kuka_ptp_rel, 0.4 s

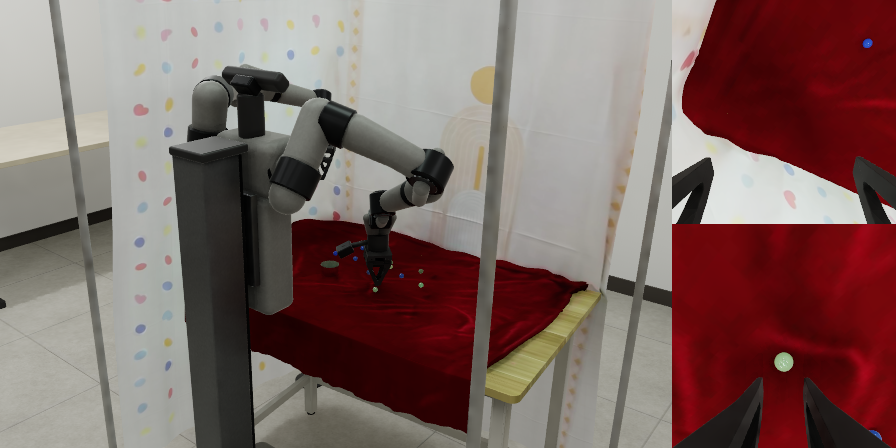R joints -55 51 -87 -117 -31 19 -61, 326 -105 38, 0 0 -100, 72 70 0, 25. L joints -87 31 -85 -58 32 49 -63, 532 258 228, 1 1 -100, -82 -57 -1, 89. Camera -1074 -1114 825, 73 60 -34, 64 -77 0

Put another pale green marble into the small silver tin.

R: PTP_REL {A1 2.05, A2 -1.78, A3 -0.40, A4 2.19, A5 -1.32, A6 0.47, A7 1.10}
R: GRIP(26.4)
